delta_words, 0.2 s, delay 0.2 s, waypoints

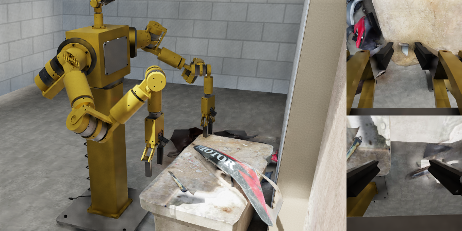R -71 702 1310, -2 100 1, -36 0 -93, 91. L 198 870 2077, 1 100 -1, -58 0 -82, 43. Camera 886, 0 34 94, 100 0 0

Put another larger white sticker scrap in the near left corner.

R right 0 tipaway 0 L up 12 tipaway 0 open 4
